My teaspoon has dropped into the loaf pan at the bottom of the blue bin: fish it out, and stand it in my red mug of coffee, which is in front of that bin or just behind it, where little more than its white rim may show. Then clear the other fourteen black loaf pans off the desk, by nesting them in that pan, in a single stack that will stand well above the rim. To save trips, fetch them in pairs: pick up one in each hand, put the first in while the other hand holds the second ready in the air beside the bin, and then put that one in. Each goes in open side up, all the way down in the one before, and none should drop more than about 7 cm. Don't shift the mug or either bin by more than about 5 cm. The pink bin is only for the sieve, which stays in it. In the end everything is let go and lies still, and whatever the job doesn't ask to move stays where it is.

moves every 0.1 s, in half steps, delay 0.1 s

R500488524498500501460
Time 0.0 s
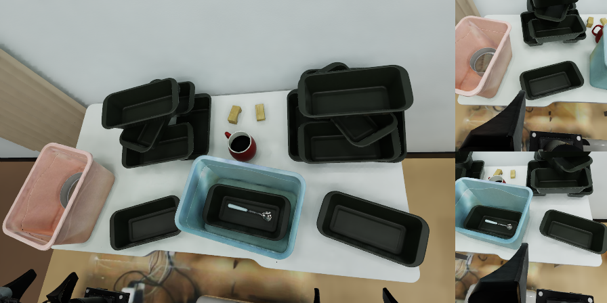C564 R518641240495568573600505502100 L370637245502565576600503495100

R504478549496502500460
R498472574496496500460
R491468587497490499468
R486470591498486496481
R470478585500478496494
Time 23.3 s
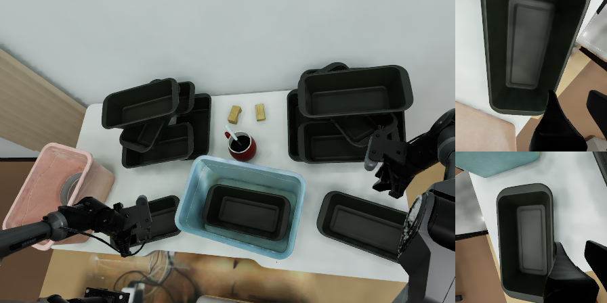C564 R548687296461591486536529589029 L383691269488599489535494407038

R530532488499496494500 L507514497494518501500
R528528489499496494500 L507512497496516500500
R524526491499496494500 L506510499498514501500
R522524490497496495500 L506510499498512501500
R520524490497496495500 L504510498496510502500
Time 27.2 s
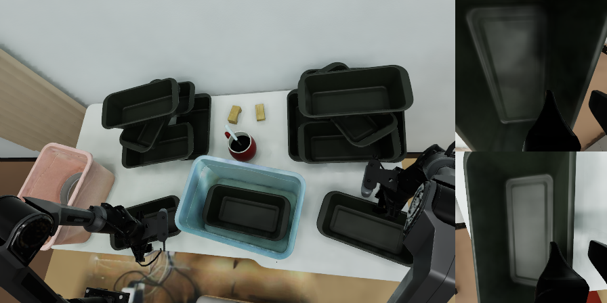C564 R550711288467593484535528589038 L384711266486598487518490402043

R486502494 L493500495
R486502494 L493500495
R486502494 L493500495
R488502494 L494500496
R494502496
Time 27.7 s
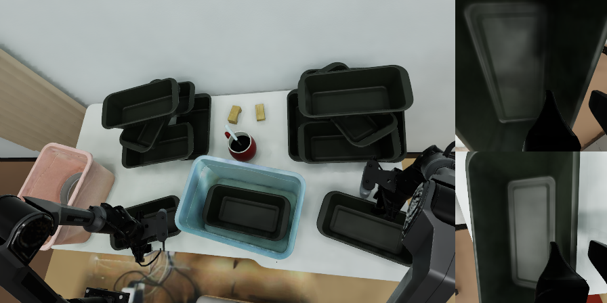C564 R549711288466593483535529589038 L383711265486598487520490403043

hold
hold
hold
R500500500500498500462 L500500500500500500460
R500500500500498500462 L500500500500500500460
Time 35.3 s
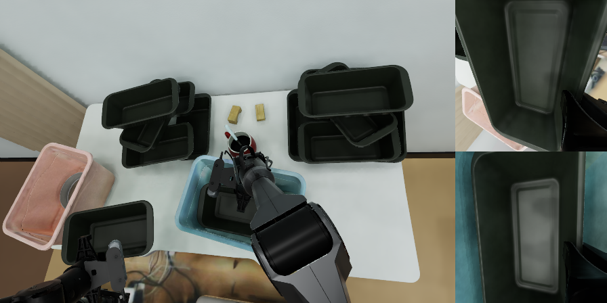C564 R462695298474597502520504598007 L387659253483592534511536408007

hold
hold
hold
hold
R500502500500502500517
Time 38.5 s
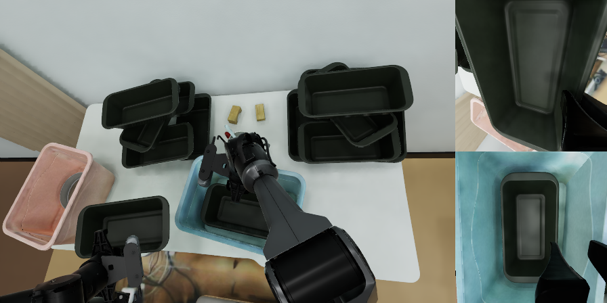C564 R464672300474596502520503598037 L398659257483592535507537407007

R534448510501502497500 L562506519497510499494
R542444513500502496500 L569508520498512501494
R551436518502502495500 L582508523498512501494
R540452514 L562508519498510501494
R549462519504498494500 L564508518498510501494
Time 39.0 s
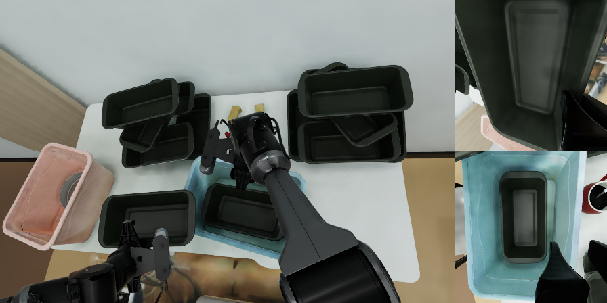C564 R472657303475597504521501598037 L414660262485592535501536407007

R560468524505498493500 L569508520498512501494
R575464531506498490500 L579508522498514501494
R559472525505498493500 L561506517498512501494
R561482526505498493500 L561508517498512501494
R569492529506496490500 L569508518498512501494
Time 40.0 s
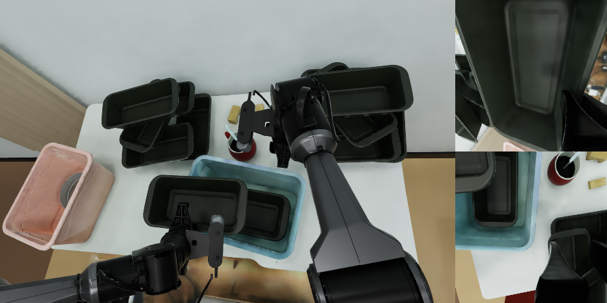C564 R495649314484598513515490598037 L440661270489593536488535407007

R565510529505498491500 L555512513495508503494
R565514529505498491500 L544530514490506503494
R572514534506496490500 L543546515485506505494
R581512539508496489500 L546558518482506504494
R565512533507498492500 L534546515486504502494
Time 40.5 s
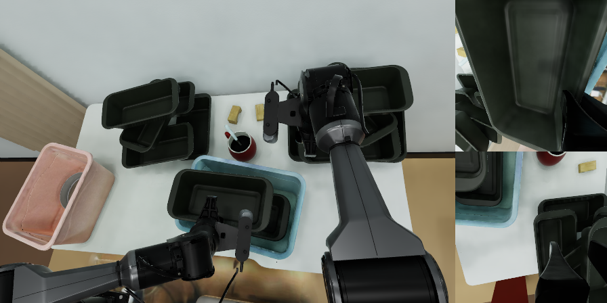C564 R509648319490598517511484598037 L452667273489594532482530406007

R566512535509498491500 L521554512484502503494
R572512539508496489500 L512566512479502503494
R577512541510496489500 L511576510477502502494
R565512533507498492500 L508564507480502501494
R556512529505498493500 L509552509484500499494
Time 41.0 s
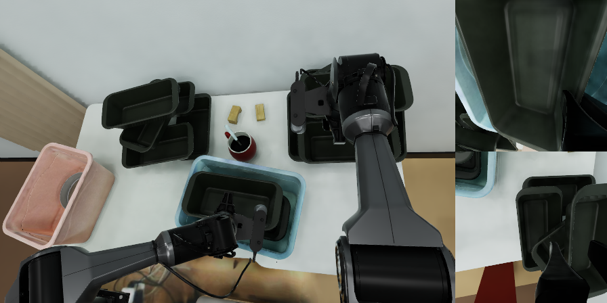C564 R524648326496597523507477597037 L455681276484597519479515403007

R548512526505498493500 L508544507486500498494
R544512523505498493500 L507540505488498497494
R539512521505500496500 L506536504488498497494
R534512519503500496500 L504530505490498498494
R528512517 L504524505492498497494
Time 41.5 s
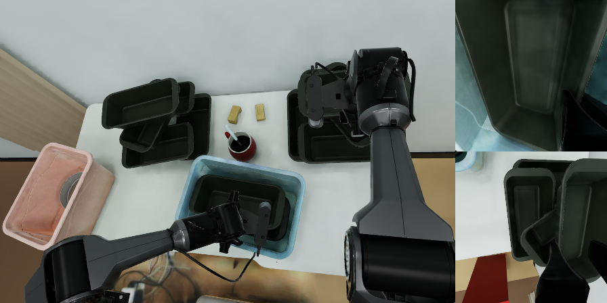C564 R531648330499596527504473596037 L456688276483598512479508403007

R525514515503500496500 L504522505492498497494
R524514513 L503522505492498497494
R524514513 L503522505492498497494
R524514513501502497500 L502520504494498496494
R518514509 L502514504495498498494
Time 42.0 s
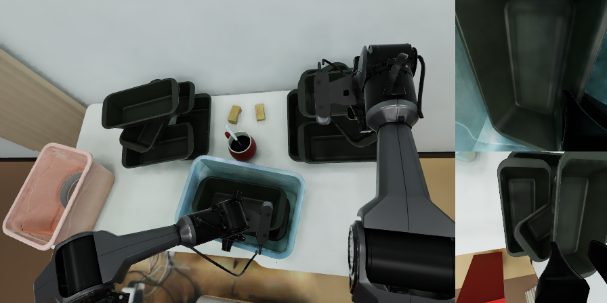C564 R534648331500596528502472596037 L457691277483598509478505403007

R512514507 L502510504
R510512506 L502508504
R510512506 L499506503
R510514506 L499504503
R510514506 L499504503
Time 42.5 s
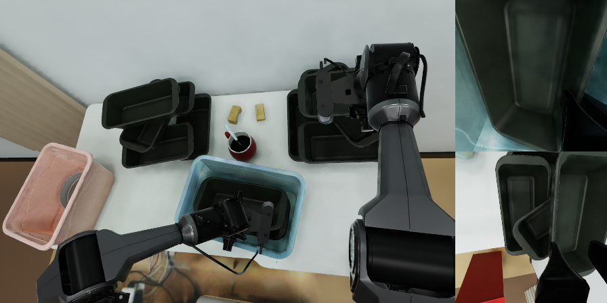C564 R535648332500596528502472596037 L457692277483598508478504403007

R509512505 L499504503
R504506503
hold
hold
hold
L498502501500500500531
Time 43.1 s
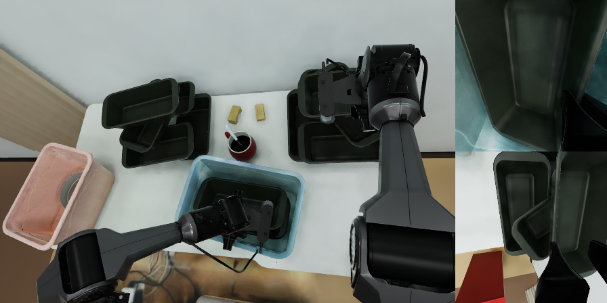C564 R536650332501596528503472596037 L457692277483598507479503402007

L498502501500500500532
L498502501500500500522
hold
L500500496
L502500495
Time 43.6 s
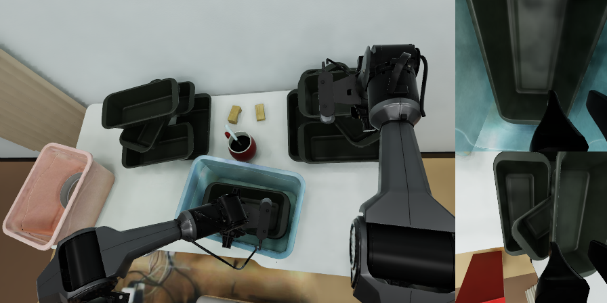C564 R536650332501596528503472596037 L456693278483598507480503402037

L502500495
L499456494
L499412494
L500420496
L503446496
L502478495
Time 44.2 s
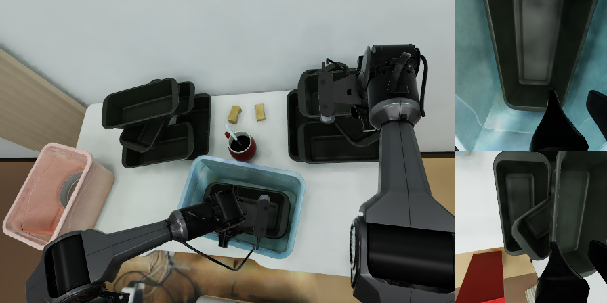C564 R536650332501596528503472596037 L456684278484598508480504402037

L501490493
L502490495
L502490495
L502492495
L504492498
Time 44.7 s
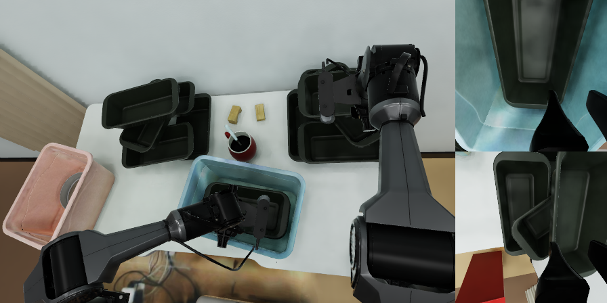C564 R536650332501596528503472596037 L456682277483598507480503402037

L502496499
hold
hold
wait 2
L480492518503498496500
L463484538505496496500
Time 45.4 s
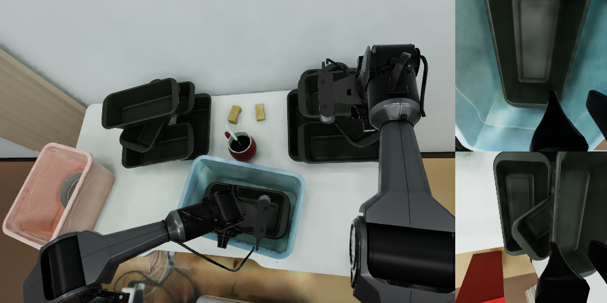C564 R536650332501596528503472596037 L456681277484598507480504402037

L447478556506492495500
L438478570508490494500
L435478569508492494500
L453484554508496494500
L453484554508496494500
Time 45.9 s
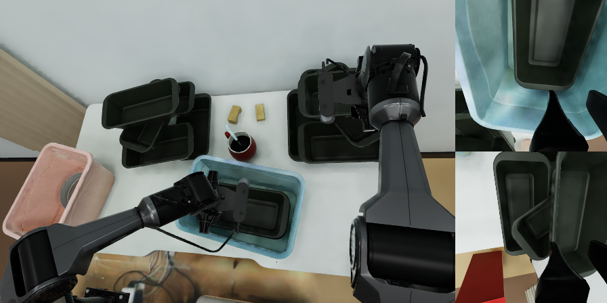C564 R536650332501596528503472596037 L445676287487599509486507401037

L447482556508496494500
L440480564508494494500
L450486553507494497500
L450484553507494497500
L447482556509494496500
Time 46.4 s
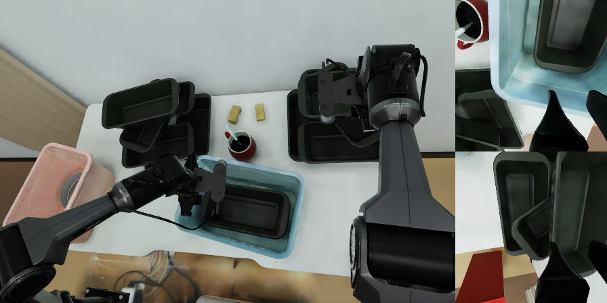C564 R536650332501596528503472596037 L436672296491599511490510401037

L439478562508494494500
L452484552507496497500
L451484550507496497500
L448482554508494494500
L441478562510494493500
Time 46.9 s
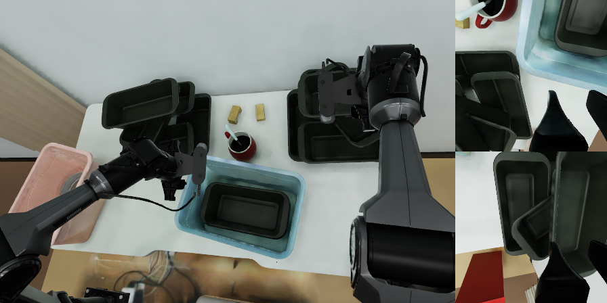C564 R536650332501596528503472596037 L427668306493599515494515401037

L451484550506494495500
L453482549506494495500
L451478555507494492500
L446472564509492491500
L454478553508494494500
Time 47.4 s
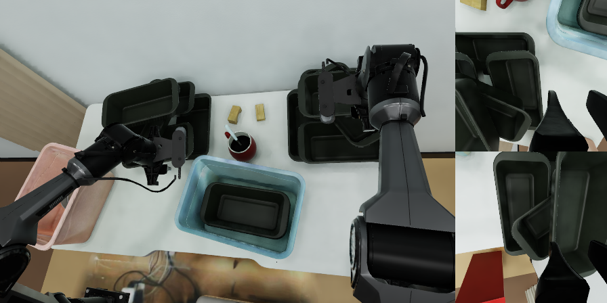C564 R536650332501596528503472596037 L415663317496598518499518402037

L454478553508494494500
L452476556508494494500
L443472563509492491500
L453480549506492495500
L451484546505492496500
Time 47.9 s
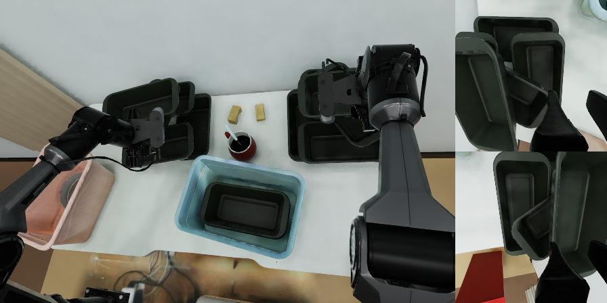C564 R536650332501596528503472596037 L405657328500597524504524403037

L446486550504492494500
L444486554504492494500
L448492545503494496500
L458494538501494497500
L463498533501494497500
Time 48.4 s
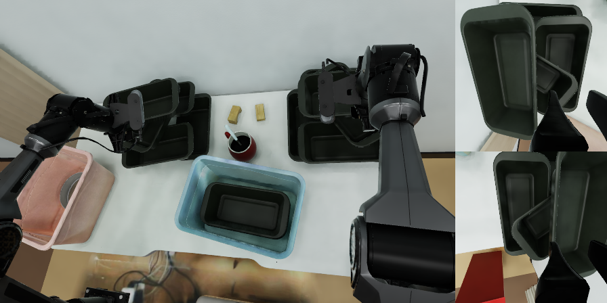C564 R536650332501596528503472596037 L397653336503596528508528404037

L467498529500494496500
L469500524
L473502522
L477504518
L481506516499496498500
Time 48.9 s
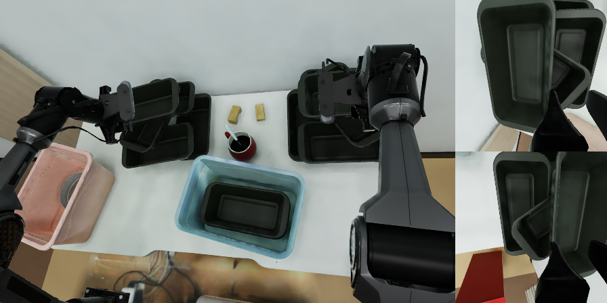C564 R536650332501596528503472596037 L392650341504596529511529405037

L480506514
L478506515
L480506514
L484508512
L488510508
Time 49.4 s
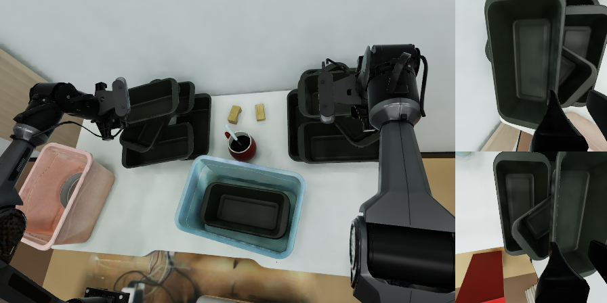C564 R536650332501596528503472596037 L390649343505595530512529405037

L491510504
L491510504
L491510504
L491510504
L493508503
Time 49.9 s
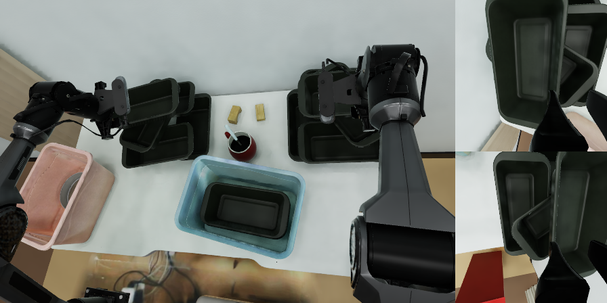C564 R536650332501596528503472596037 L389650344505596529512528405037

L496506502
hold
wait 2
R499526503 L504526509
R495548504 L510546515
R495550503 L510544515
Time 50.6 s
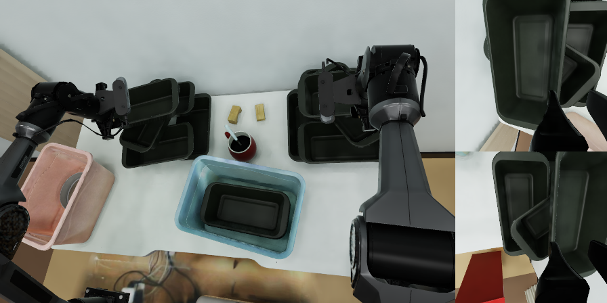C564 R536652333501596529503471596037 L389653345504596529512528405037

R497552504 L507546514
R498546505 L507540514
R496542506 L507538514
R495538504 L505534511504500498500
R496532502 L506530508
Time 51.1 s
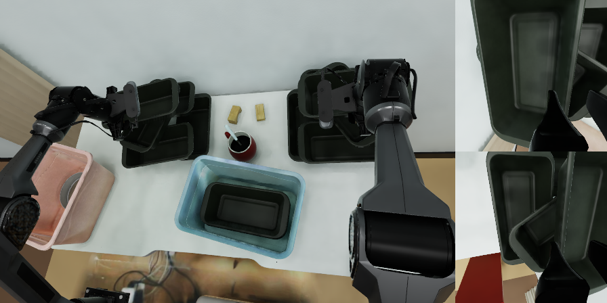C564 R536661335501596529503471596037 L389661348504596528512528405037

R496528502 L506524508
R498526501 L505520506
R497524499 L505520506
R497524499 L504520505
R496522497 L504518505
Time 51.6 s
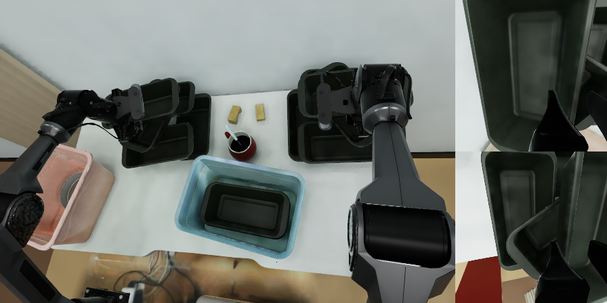C564 R536664336501596529503471596037 L390665349505595529513528405037

R496518497 L504512503
R496512495 L504508503
R496510495 L503504501
R496508495 L504502500
R497508495 L504502500
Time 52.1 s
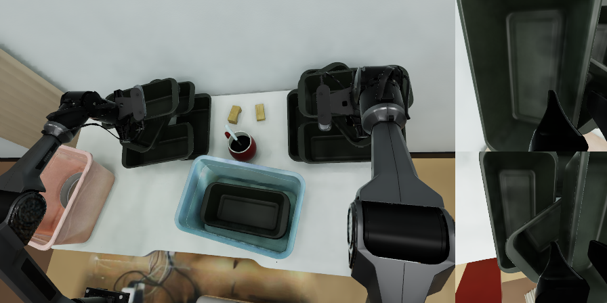C564 R536666336501596529503471596037 L390667349505596529513528405037

R497508495 L504502500
R497506495
R498504496
hold
hold
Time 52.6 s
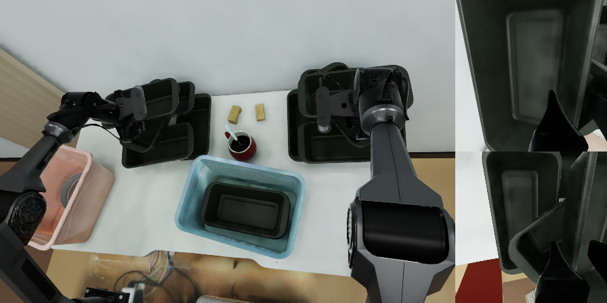C564 R536667335501596528503472596037 L390667349505595529513529405037

hold
hold
R500498500501500502463 L503498501500500500462
R500498500501500502463 L500498500500500500462
R500498500500500500478 L500498500500500500478
R500498500500498500494 L500500500500500500493
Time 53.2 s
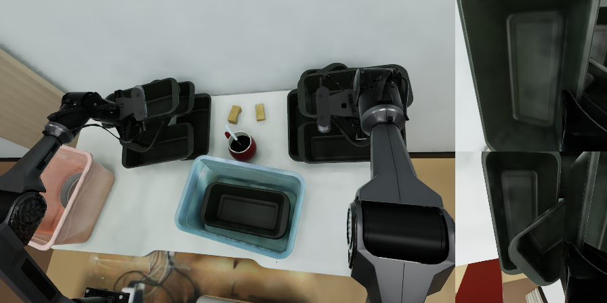C564 R536667336501596529503471596007 L390667349505595530512529405007

R499500498500498500495 L499500498498500501493
R499500498500500500495 L499500498498500501493
R481490484 L500496496
R463478469 L499492494
R443472456 L499484489
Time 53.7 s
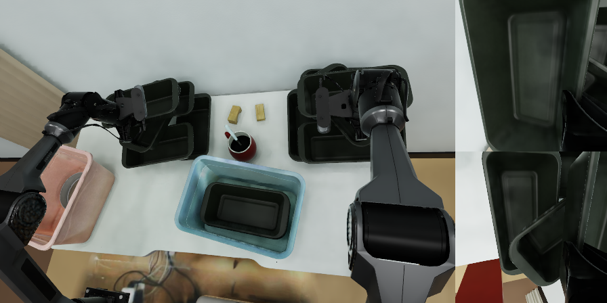C564 R534666333501596528504472596006 L390667349505595530512529405007

R433468452 L499478485
R431464453504504500495 L500470482
R434464459506506499495 L499464480503502501493
R435466462509506500495 L500458482
R434468463511506499495 L499454485504504500494
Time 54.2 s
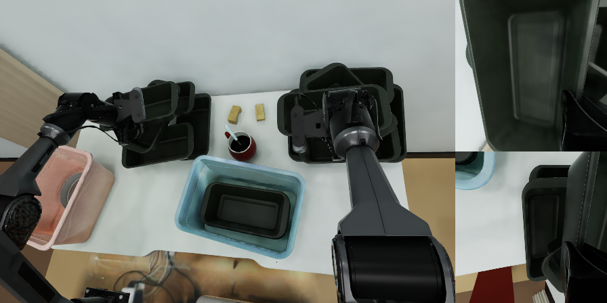C564 R519664321501597524504476597006 L390664345505596527512526404007

R457472481511504499495 L499460494504504500494
R456476481511506499495 L500460491506504499494
R449478476512506501495 L500458487506504499494
R439478465512508501495 L503454483506506499494
R455478480512504501495 L502460490507504501494
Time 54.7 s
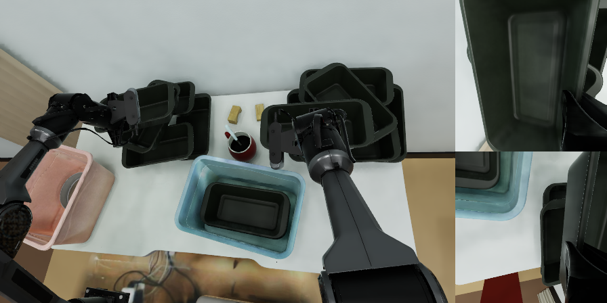C564 R508663311503597524507476597006 L390659342505596527511526404007

R453480480512506501495 L504462489506506499494
R447480477512506501495 L504462485504506500494
R435482467512508501495 L504458480504508500494
R453482480510504502495 L505464487506506499494
R452482479510504502495 L505464487506506499494
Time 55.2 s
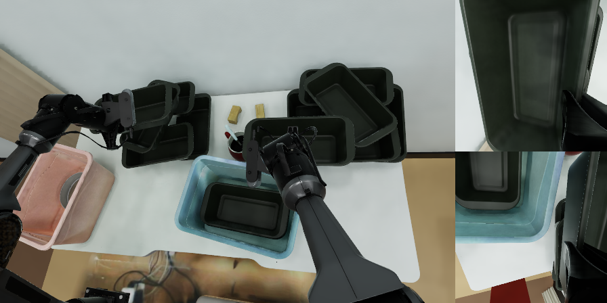C564 R498663304504597525510475596006 L390655338506596527509526404007

R445482473510506502495 L507464481506506499494
R434482463510508502495 L507460477506508499494
R453484476510506502495 L506466484506508499494
R455484475507506501495 L506468486506508499494
R450484469507506501495 L508468480506508499494
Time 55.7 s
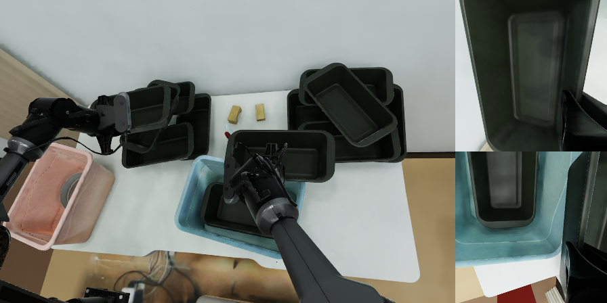C564 R487663296505596527513473595006 L391651334507596527506527404007

R436484460507506501495 L510468475504510500494
R453486471508504503495 L507472483504508500494
R455486471507506501495 L509472482506508499494
R449486467505506502495 L509472478506510499494
R436486460505508502495 L511470472506512499494
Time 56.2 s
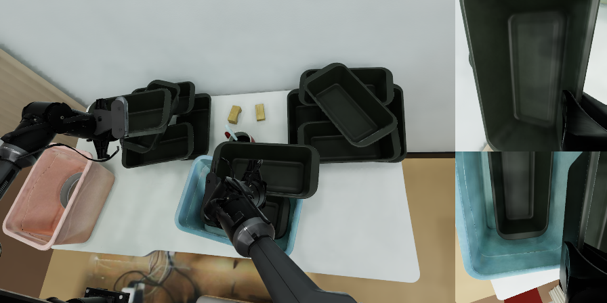C564 R477663288507596528515472595006 L393648329508596527502527404007

R452486474505506502495 L510474484506508499494
R450488475507506501495 L510476484506508499494
R441490470507506501495 L512476479506510499494
R431492462505506502495 L513476472506512499494
R450490475505504502495 L509478482508510498494
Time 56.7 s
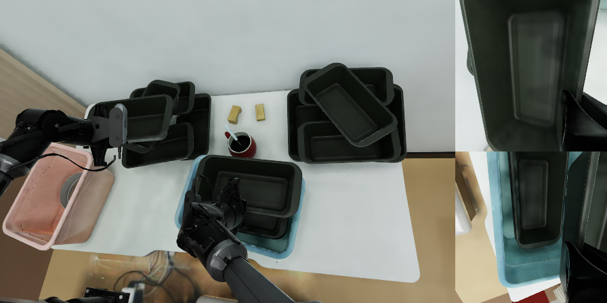C564 R466663279507596528518471594006 L395646324509596526497527404007

R461516488500504504495 L511478481508510498494
R465542492495504504495 L514480478508512498494
R463552493493504503495 L516478477508512498494
R468564498490504507495 L517480476510514497494
R476568505489502510495 L518480478510514497494
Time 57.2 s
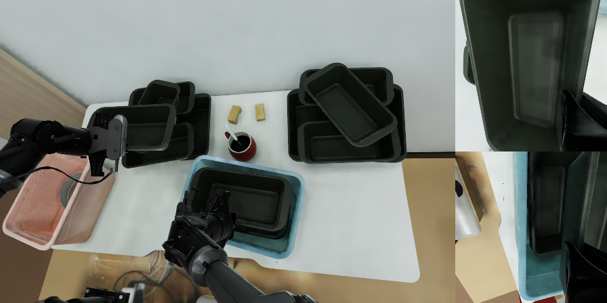C564 R460671274509597524520475595006 L397645317511596525490526404007

R484568512489502510495 L517482481510512497494
R493552512492500506495 L515484489510510497494
R496544511494500505495 L512484492510508497494
R495538509494500505495 L511484495508508498494
R494536510495500504495 L509484496508508498494
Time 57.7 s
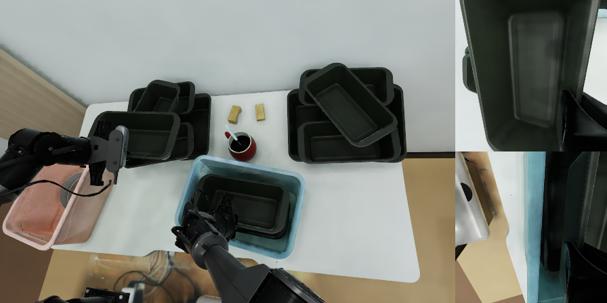C564 R458684274506599516522483596006 L399644311513596525484527405007

R495530509495500504495 L508486498508506498494
R495524509 L506486499508504498494
R495518507497498504495 L507486501508504498494
R495516507 L506484504510504497494
R495516507497500504495 L506484504510504497494
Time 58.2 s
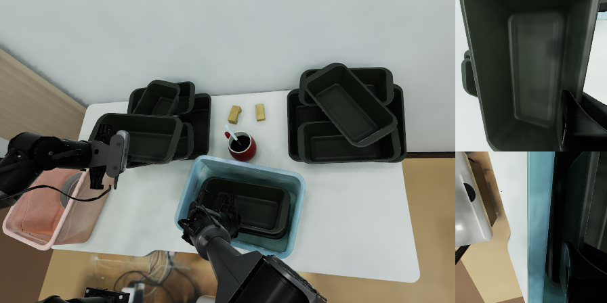C564 R458690274505599512522487597006 L400644309513596525482527406007

R495514509 L506486504510504497494
R494512510 L506486504508504498494
R494504510 L505486506508504498494
R493500508 L503486507508504498494
R493498508 L503484507508502498494
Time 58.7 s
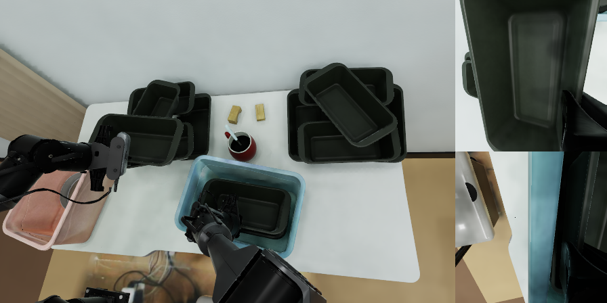C564 R458692274505599510522489597006 L401644309514596525481528406007

R493498508 L502484508508502498494
R495498507 L503486510508502498494
R495498507 L502488508506502499494
R495496507 L501492506
R496498506 L502494504
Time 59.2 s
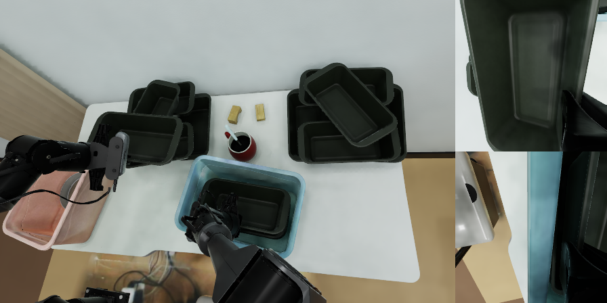C564 R457692275504599511522489597006 L401643309514595527480530407007

R496498506 L502496504
R497498504 L502496504
R497498504 L499496503
hold
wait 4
R501496502500500500517
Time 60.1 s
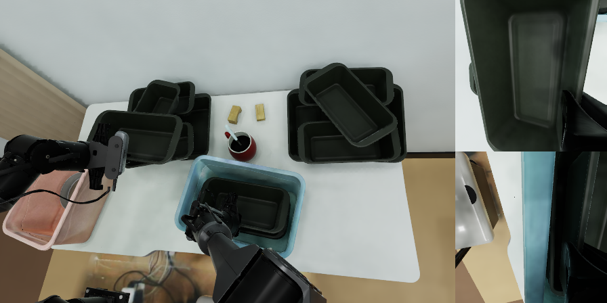C564 R457692275504599511523488597006 L401642310515595528480531407007

R501494502500498500517
R508474507500498500512
R516456510
R525434519500502500500
R532422525
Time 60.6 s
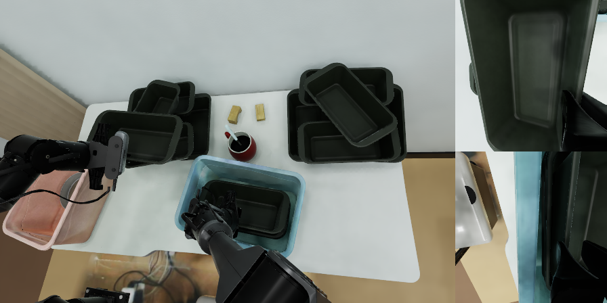C564 R457687278502599512521488597022 L401642310515595528480531407007

R537420527499504498500
R546428531498508496500
R552434535498512496500
R552440535499512498500
R556450538500516500500
